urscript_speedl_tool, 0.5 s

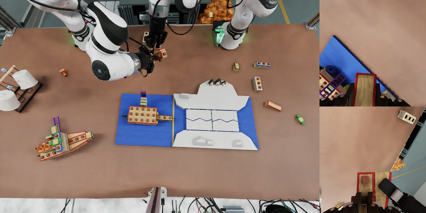R -43 660 494, 44 65 61, -31 -53 79, 13. L -38 670 550, -13 94 -33, 75 31 59, 32. Camera 936, -2 94 33, 100 2 0

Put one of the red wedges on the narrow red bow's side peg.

speedl(in_tool([0.000, 0.000, 0.001, 0.00, 0.00, 0.00]), a=5) # right
rq_move(255) # right
speedl(in_tool([0.000, 0.000, -0.001, 0.00, 0.00, 0.00]), a=5) # left
rq_move(254) # left
